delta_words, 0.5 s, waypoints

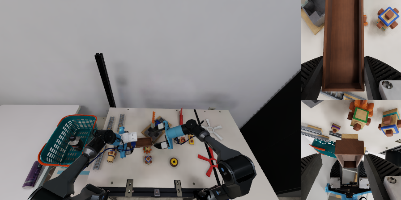R 48 705 362, -78 62 5, 13 25 -96, 67. L -98 725 333, 38 88 27, 16 22 -96, 52. Camera 853, 2 71 70, 100 -3 0

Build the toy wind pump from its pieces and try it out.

R left 3 down 2 near 9 tipnear 2 ccw 1 open 1 L right 0 close 41
